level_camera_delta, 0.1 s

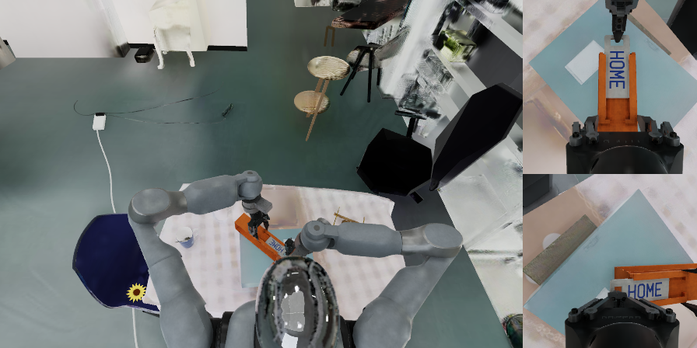R 120 1077 451, -24 95 20, -72 -31 62, 0. L 20 1073 539, 20 97 -16, -65 1 -76, 60. Camera 1258, 1 78 63, 100 -1 0

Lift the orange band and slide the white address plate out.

R503495497499500499500 L500500500500500500459
